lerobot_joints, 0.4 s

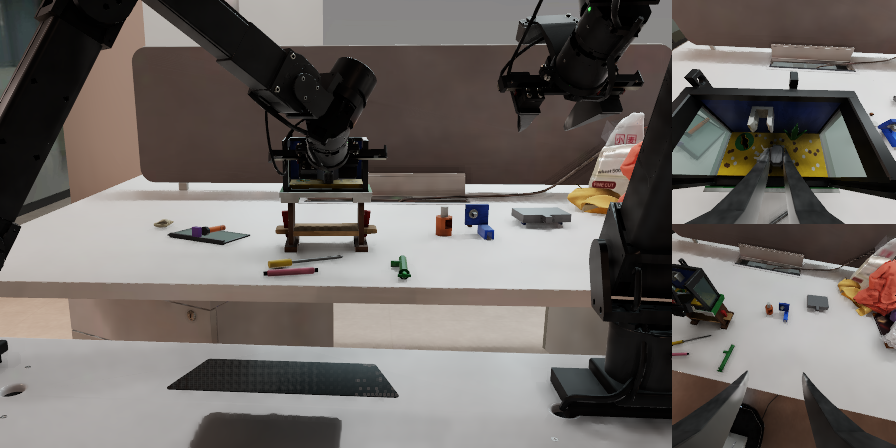R joints -5 57 52 -33 -12 -10, 316 -290 212, 75 15 -64, 19 -98 0, 59. L joints -43 120 87 -6 -43 -28, 464 0 120, 86 6 -50, 8 -100 0, 15. Camera -474 -85 264, 97 8 -23, 8 -100 0
{"right_j1.pos": -4.5, "right_j2.pos": 57.2, "right_j3.pos": 51.6, "right_j4.pos": -33.4, "right_j5.pos": -12.3, "right_j6.pos": -10.1, "right_grip.pos": 68, "left_j1.pos": -43.2, "left_j2.pos": 120.4, "left_j3.pos": 87.3, "left_j4.pos": -6.0, "left_j5.pos": -42.5, "left_j6.pos": -28.1, "left_grip.pos": 17}

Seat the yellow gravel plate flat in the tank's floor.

{"right_j1.pos": -4.5, "right_j2.pos": 57.2, "right_j3.pos": 51.6, "right_j4.pos": -33.4, "right_j5.pos": -12.3, "right_j6.pos": -10.1, "right_grip.pos": 69, "left_j1.pos": -43.2, "left_j2.pos": 120.6, "left_j3.pos": 87.3, "left_j4.pos": -6.0, "left_j5.pos": -42.5, "left_j6.pos": -28.1, "left_grip.pos": 32}
